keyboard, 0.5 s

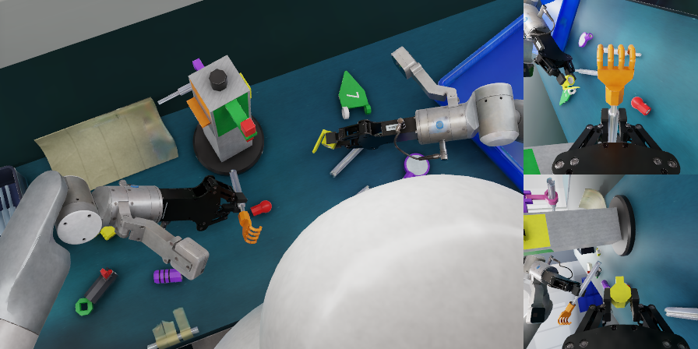R 127 955 325, -94 34 -4, 34 94 2, 21. L -40 919 208, 85 51 15, -31 70 -65, 11. Camera 1034, 0 96 27, 100 0 0

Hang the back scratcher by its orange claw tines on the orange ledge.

R> x21 L> a38 r23 w39 k22 q20 l19 x11
